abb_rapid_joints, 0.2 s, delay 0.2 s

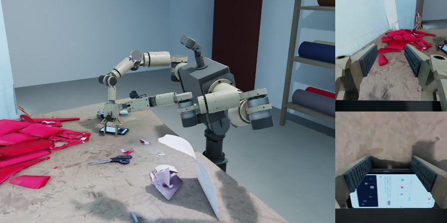R joints 18 90 129 38 -40 53 -32, 604 -193 9, 11 15 -98, 81 -58 0, 65. L joints -83 28 71 -102 -13 -24 -84, 664 359 363, 69 -67 -28, -72 -67 -18, 46. Base. Head -8 58. Camera 880 1622 808, -31 -89 -34, -94 33 0
T_ROB_R: MoveAbsJ [18.5,89.7,129.5,38.4,-39.6,52.9,-31.6], vmax, fine, tool0;
T_ROB_R: g_MoveTo 64.6;
T_ROB_L: MoveAbsJ [-82.9,28.4,71.5,-101.9,-12.6,-23.7,-84.5], vmax, fine, tool0;
T_ROB_L: g_MoveTo 45.5;
Set_base [0.0,0.0,0.0];
Set_head [-7.9,57.9];

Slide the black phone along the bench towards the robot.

T_ROB_R: MoveAbsJ [18.3,89.8,130.4,37.4,-41.5,58.3,-41.0], vmax, fine, tool0;
T_ROB_R: g_MoveTo 64.8;
T_ROB_L: g_MoveTo 45.1;
Set_head [-7.8,57.9];
